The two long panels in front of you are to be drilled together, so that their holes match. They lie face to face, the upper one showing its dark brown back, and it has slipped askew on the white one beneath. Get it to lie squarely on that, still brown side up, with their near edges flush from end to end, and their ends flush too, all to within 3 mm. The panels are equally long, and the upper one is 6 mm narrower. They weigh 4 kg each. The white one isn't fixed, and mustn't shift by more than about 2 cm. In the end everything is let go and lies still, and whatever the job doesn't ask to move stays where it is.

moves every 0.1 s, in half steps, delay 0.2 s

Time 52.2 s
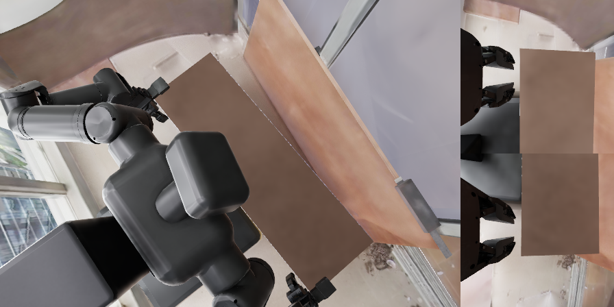C581 R569811173518597516564501423041e494703140 L428810343519597516563500422042e369689301

R487452478514502480522 L476456485515500484522
R489464478511502483511 L479464486511500485510
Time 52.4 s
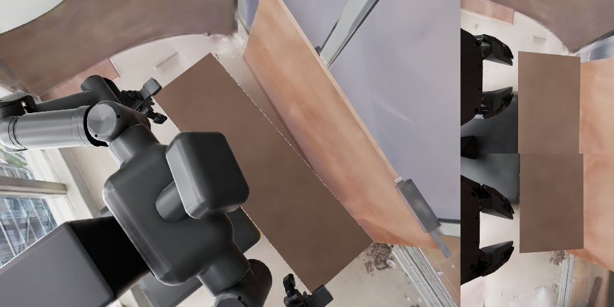C581 R569804173527593523564501423066e486698139 L428804343528593524563501423066e367682292

R487486480505502493500 L481484488505498493500
R487500480 L479502486
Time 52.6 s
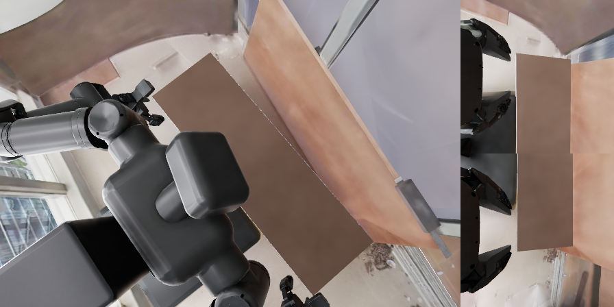C581 R569799172535589529564501423081e479694140 L428799343535589529563501422081e366677286

R490506482 L485508489
R490506484 L485508489
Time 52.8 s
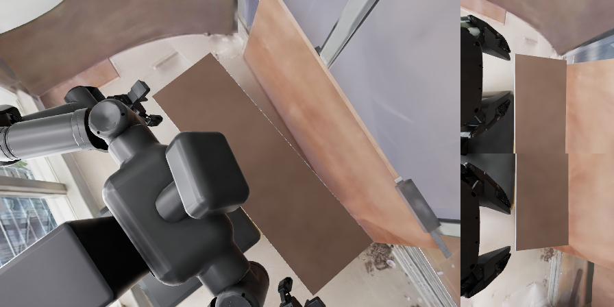C581 R568797172537588531563501423083e476692140 L427797343537588531564501423083e366675283

R490506484 L485508489
R490506484 L485508489
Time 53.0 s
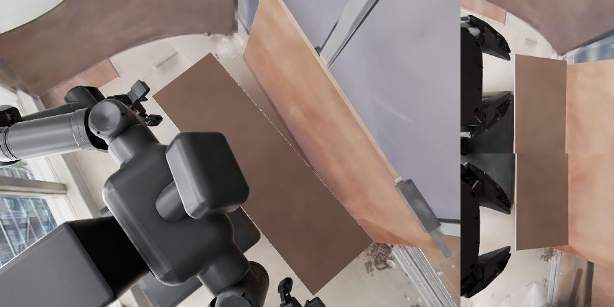C581 R568797172537588531563500423083e476692140 L427797343537588531564501423083e366675283

R491506488 L488506490
R494504493 L492504494
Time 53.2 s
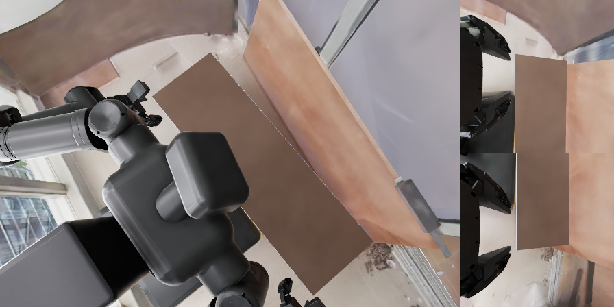C581 R568797171537588530563500423083e476692140 L427797343536588531564501423083e366675283

R497502497 L497502497
L498502498
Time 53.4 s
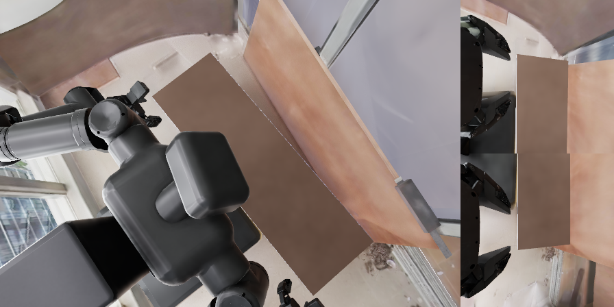C581 R567798170536588530563500422083e476692140 L426797342536588531564501423083e366675283

hold
hold
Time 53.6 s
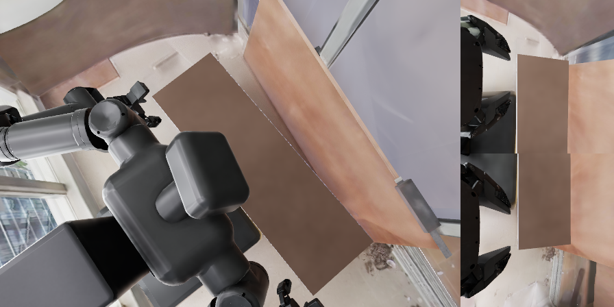C581 R567798170536588530563500422083e476692140 L426798342536588530564501423083e366675283

hold
hold
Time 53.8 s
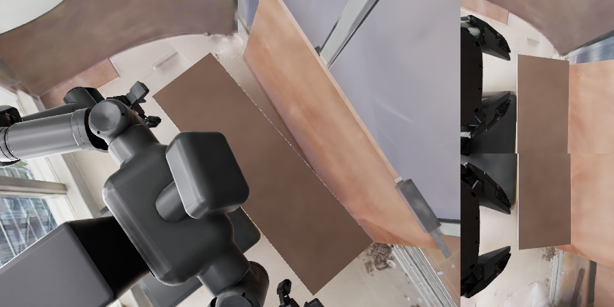C581 R567798170536588530563500422083e476692140 L425798342535589530564501423083e366675283

hold
hold
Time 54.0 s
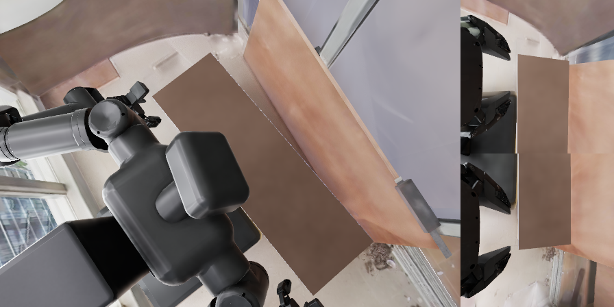C581 R567798170536588530563500422083e476692140 L425798342535589530564501423083e366675283

hold
hold
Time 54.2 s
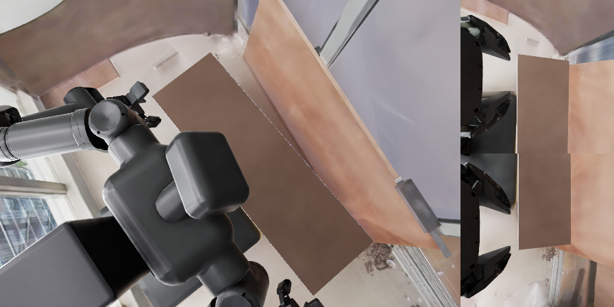C581 R567798170536588530563500422083e476692140 L425798342535589530564501423083e366675283

hold
hold
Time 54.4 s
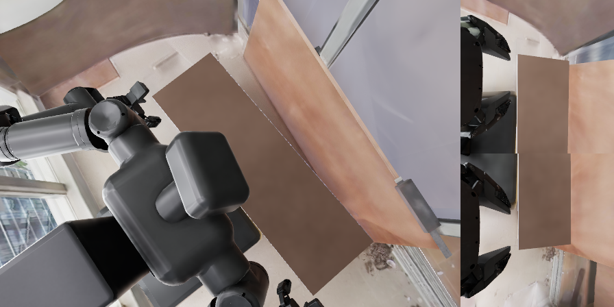C581 R567798170536588530563500422083e476692140 L425798342535589530564501423083e366675283

hold
hold
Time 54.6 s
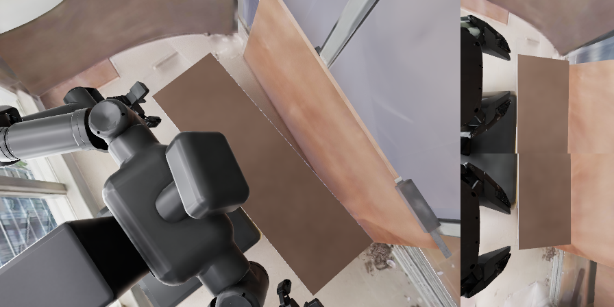C581 R567798170536588530563500422083e476692140 L425798342535589530564501423083e366675283

hold
hold
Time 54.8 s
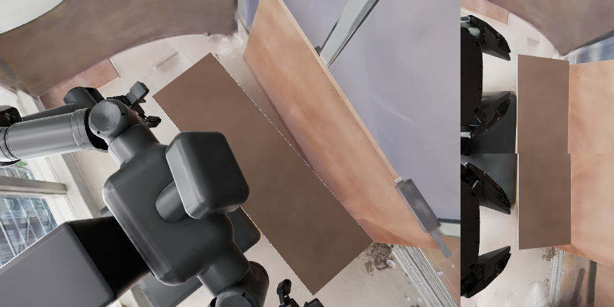C581 R567798170536588530563500422083e476692140 L425798342535589530564501423083e366675283

done
